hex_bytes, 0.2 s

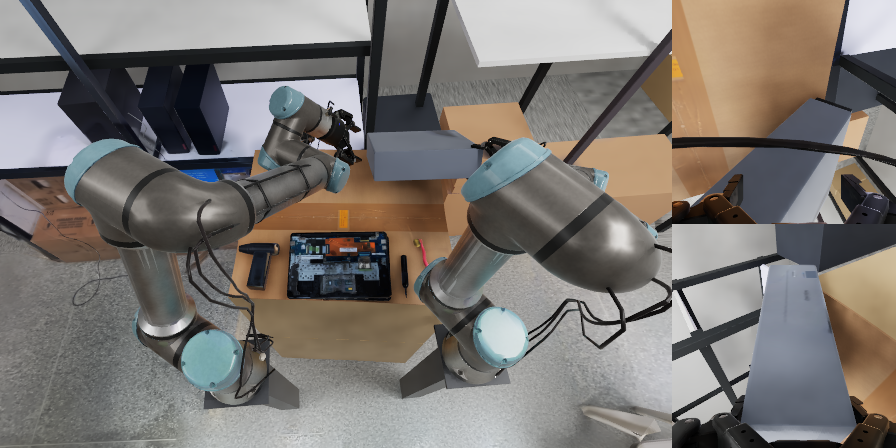R 364 834 659, -73 40 55, 1 82 -58, 87. L 51 829 717, 59 77 24, 0 -30 95, 88. Camera 1021, -2 88 48, 100 2 0

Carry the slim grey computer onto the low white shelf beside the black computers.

81971F81B77281089F4047828547937A37BE83E000
